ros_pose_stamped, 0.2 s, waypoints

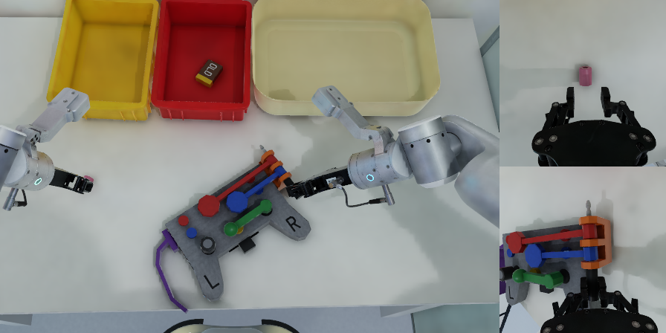R 440 -102 55, 6 60 -80, 51 -70 -50, 13. L 441 281 62, 24 -9 -97, -33 -94 1, 32. Camera 162 5 857, 37 -3 -93, 2 -100 3
right_pose: {position: {x: 0.4399, y: -0.1019, z: 0.0546}, orientation: {x: -0.916, y: -0.243, z: -0.110, w: 0.300}}
right_gripper: {position: 0.0133}
left_pose: {position: {x: 0.4408, y: 0.2814, z: 0.0615}, orientation: {x: 0.977, y: -0.166, z: 0.127, w: 0.025}}
left_gripper: {position: 0.0320}

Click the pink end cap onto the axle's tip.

right_pose: {position: {x: 0.4403, y: -0.1024, z: 0.0541}, orientation: {x: -0.916, y: -0.243, z: -0.111, w: 0.300}}
right_gripper: {position: 0.0000}
left_pose: {position: {x: 0.4458, y: 0.2815, z: 0.0415}, orientation: {x: 0.978, y: -0.167, z: 0.127, w: 0.023}}
left_gripper: {position: 0.0333}
